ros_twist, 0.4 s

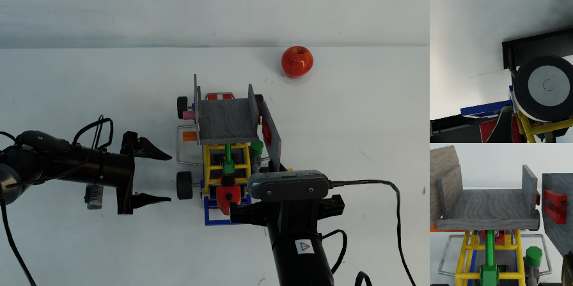R 332 -66 234, 95 5 -32, 6 -100 1, 4. L 387 116 101, 14 -78 -61, 98 1 21, 72. Camera 97 23 684, 53 0 -85, -1 -100 0

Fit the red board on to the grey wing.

right_twist: {linear: {x: 0.010, y: 0.012, z: -0.007}, angular: {x: 0.02, y: 0.00, z: 0.01}}
right_gripper: {position: 0.000}
left_twist: {linear: {x: -0.003, y: -0.007, z: -0.008}, angular: {x: -0.02, y: 0.04, z: 0.04}}
left_gripper: {position: 0.072}
